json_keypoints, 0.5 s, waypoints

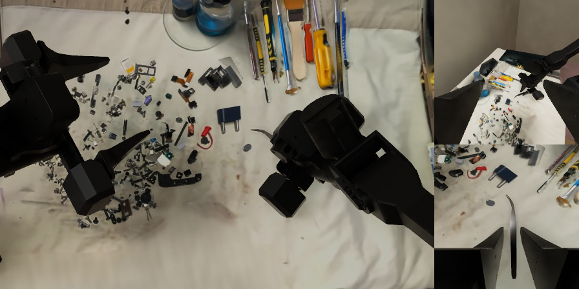R 269 -19 18, 20 49 -85, 91 -41 -2, 23. L 206 182 359, 63 -66 -42, -72 -69 0, 86. Camera 55 38 1062, 18 5 -98, 25 -97 0
{"right": {"points": [244.9, -77.7, 119.7, 249.4, -9.9, 18.5, 288.6, -27.5, 17.6]}, "left": {"points": [130.4, 261.1, 409.3, 167.5, 145.7, 359.3, 244.0, 218.9, 359.2]}}

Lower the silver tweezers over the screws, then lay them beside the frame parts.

{"right": {"points": [244.6, -78.1, 115.6, 259.6, -15.0, 14.2, 277.8, -23.2, 13.7]}, "left": {"points": [127.8, 262.6, 411.9, 165.2, 146.9, 362.7, 241.8, 220.2, 362.8]}}
